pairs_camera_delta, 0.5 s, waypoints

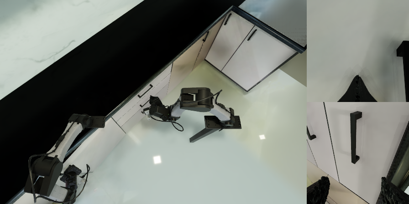R 0 -9 1100, -39 -50 77, -40 -66 -64, 60. L -520 407 1021, -45 -26 85, -72 67 -17, 0. Camera 1358, 0 -36 -93

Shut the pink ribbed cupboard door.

R: position x=+1 y=+0 z=+0 rotation rx=-0.1 ry=+0.0 rz=+0.1 grip=+1 | L: position x=-38 y=-38 z=-5 rotation rx=+8.7 ry=-9.3 rz=+5.6
